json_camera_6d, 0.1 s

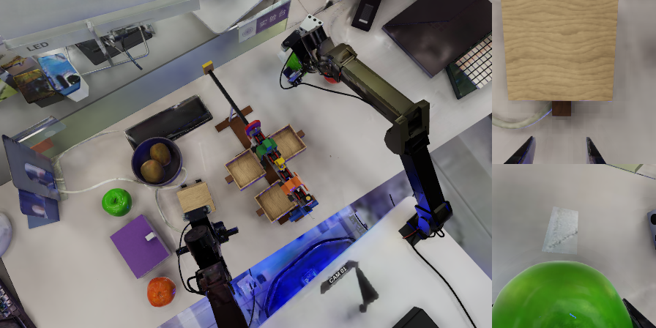R 169 -314 1131, -27 -21 94, 71 -70 4, 78. L -116 177 995, -20 -30 93, 94 -33 10, 37. Camera 1062, 1 -23 -97
{"right": {"position": [0.169, -0.314, 1.131], "rotation": [-0.652, -0.678, -0.339, 0.709, -0.704, 0.044], "gripper": 0.078}, "left": {"position": [-0.116, 0.177, 0.995], "rotation": [-0.279, -0.895, -0.349, 0.938, -0.331, 0.099], "gripper": 0.037}}

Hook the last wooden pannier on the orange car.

{"right": {"position": [0.169, -0.317, 1.119], "rotation": [-0.653, -0.677, -0.339, 0.708, -0.705, 0.044], "gripper": 0.037}, "left": {"position": [-0.118, 0.173, 1.003], "rotation": [-0.279, -0.894, -0.351, 0.938, -0.332, 0.100], "gripper": 0.038}}
